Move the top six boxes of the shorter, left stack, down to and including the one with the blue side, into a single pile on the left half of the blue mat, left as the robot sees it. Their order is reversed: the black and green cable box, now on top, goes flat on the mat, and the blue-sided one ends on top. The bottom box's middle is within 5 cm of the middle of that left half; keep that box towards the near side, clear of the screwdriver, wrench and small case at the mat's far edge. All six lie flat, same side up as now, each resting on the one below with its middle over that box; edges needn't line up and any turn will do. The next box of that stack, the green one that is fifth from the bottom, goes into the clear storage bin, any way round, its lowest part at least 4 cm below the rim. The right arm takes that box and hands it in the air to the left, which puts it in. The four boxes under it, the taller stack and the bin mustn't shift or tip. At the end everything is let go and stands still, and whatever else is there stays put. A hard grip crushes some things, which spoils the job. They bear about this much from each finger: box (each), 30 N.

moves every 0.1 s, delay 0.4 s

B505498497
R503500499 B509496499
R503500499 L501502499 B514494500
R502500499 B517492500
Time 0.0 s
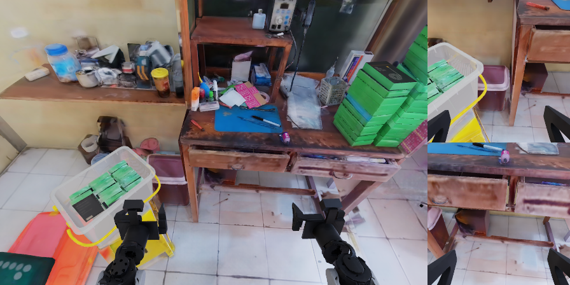C547 R576649327498534594600498503089e573642167 L454648325500533594600500500089e460642166 E500547

B518492500
B518492500
B518492500
B518491500
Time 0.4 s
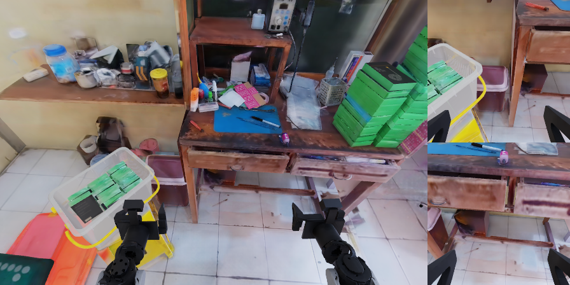C547 R576649327498534594600498503090e573642167 L454648326500533594600500500089e460642167 E500547

B518491500
B518491500
B518491500
B518492500
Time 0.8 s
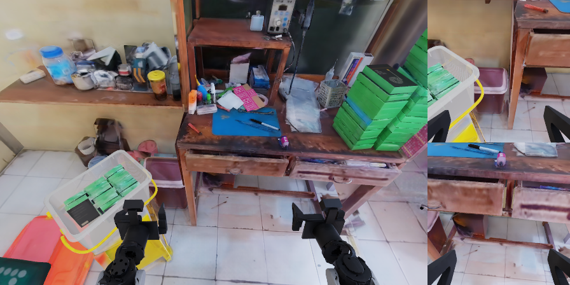C547 R575657326498534594600498503090e572650166 L453656325500533594600500500089e459649165 E500547

B518492500
B518492500
B518491500
B518491500
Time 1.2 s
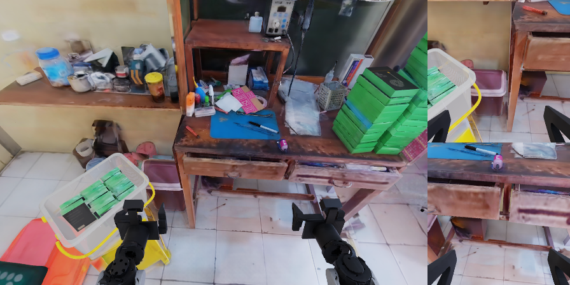C547 R572654327500534594600498501090e566647167 L450653328502533594600500498089e453647169 E500547

B518491500
B518491500
B518491500
B518492500
